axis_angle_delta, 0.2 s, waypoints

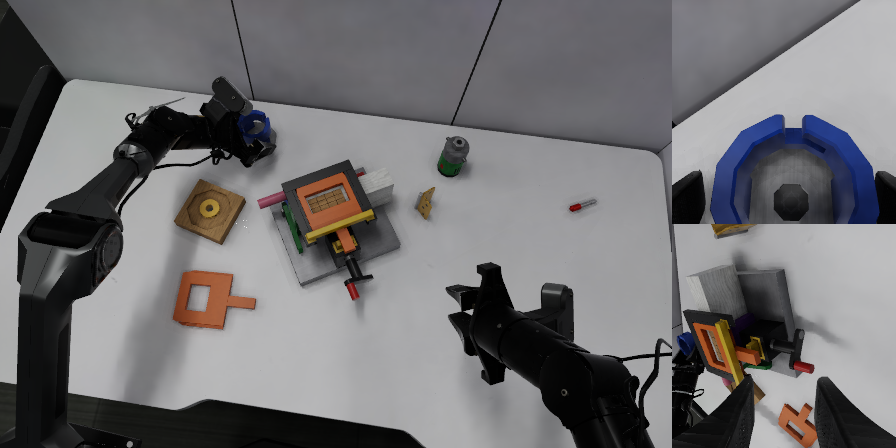R 284 -178 216, 48 39 -79, -77 -24 -59, 31. L 607 198 28, 53 -46 -71, -65 -76 0, 89. Camera 101 -46 870, 38 6 -92, 16 -99 0

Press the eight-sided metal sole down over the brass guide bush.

right position: 0.0 0.0 0.0; rotation: 0.78 0.31 -0.54 0.1; gripper: 3.1
left position: 0.1 -0.3 0.2; rotation: -0.07 -0.73 -0.68 0.4; gripper: 8.9
